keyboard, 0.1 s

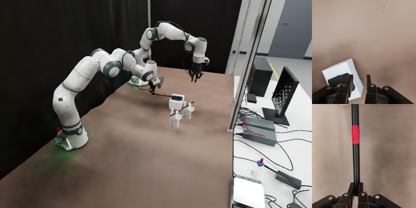R -28 756 1462, 2 95 31, -30 31 -90, 11. L 332 606 1407, -4 100 7, 77 8 -64, 27. Camera 854, 0 52 86, 100 0 0

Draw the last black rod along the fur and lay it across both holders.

R> a5 w2 x11 L> x1
